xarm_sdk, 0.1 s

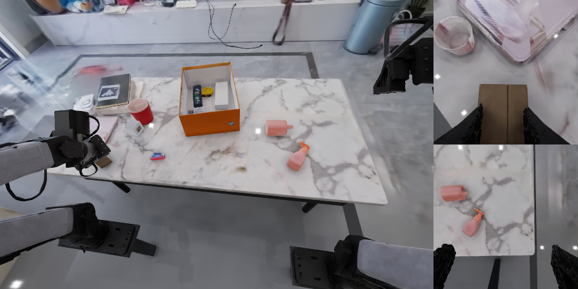R 279 -360 307, 46 -2 -89, -2 -100 1, 94. L 236 421 51, 42 46 -78, 75 -66 1, 34. Camera -41 -76 552, 56 15 -81, 14 -99 -8
right.set_servo_cartesian([278.9, -360.3, 306.8, 179.5, -27.3, -1.1])
right.set_gripper_position(850)
left.set_servo_cartesian([235.8, 421.2, 50.8, 179.3, -38.5, 49.0])
left.set_gripper_position(308)

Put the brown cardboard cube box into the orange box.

right.set_servo_cartesian([278.9, -360.4, 306.8, 179.6, -27.3, -1.1])
left.set_servo_cartesian([236.1, 417.4, 58.0, 179.7, -38.2, 49.0])
left.set_gripper_position(252)
